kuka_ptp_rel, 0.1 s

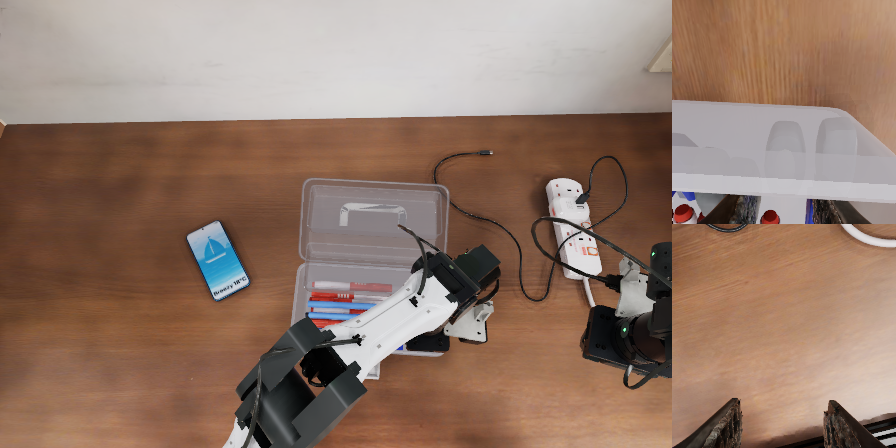R joints -19 71 64 -74 0 0, 211 -318 177, 14 -5 -99, -31 -95 0, 38. L joints -53 128 100 -62 -2 42, 270 -83 41, 3 1 -100, -100 6 -3, 26. Camera 58 47 878, 45 1 -89, 0 -100 -2

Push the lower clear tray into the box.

L: PTP_REL {A1 0.16, A2 -0.96, A3 1.70, A4 -2.93, A5 0.03, A6 0.14}
L: GRIP(25.1)
